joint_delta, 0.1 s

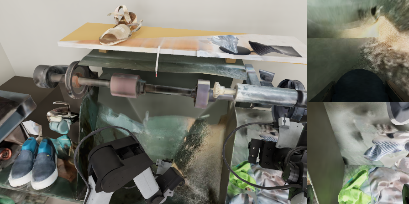R joints -18 51 64 -48 -16 -11, 273 -270 312, 83 2 -56, 2 -100 -1, 98. L joints -45 113 35 22 -31 -37, 311 37 -31, 70 1 -71, 2 -100 0, 54. Camera -155 -6 776, 77 14 -62, 19 -98 1

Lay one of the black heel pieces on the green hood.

R500500500500500500501 L499494497497499498494
